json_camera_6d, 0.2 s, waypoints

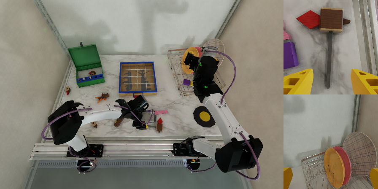R 305 -194 691, 30 -75 59, 95 30 -10, 93. L 26 167 803, 52 50 70, -11 84 -52, 45. Camera 854, 2 -51 -86
{"right": {"position": [0.305, -0.194, 0.691], "rotation": [0.103, -0.587, -0.803, 0.950, 0.298, -0.096], "gripper": 0.093}, "left": {"position": [0.026, 0.167, 0.803], "rotation": [0.849, -0.195, -0.491, -0.109, 0.845, -0.524], "gripper": 0.045}}

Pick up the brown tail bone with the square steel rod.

{"right": {"position": [0.305, -0.195, 0.691], "rotation": [0.103, -0.586, -0.803, 0.950, 0.298, -0.096], "gripper": 0.093}, "left": {"position": [0.046, 0.192, 0.818], "rotation": [0.843, -0.164, -0.512, -0.159, 0.834, -0.529], "gripper": 0.046}}
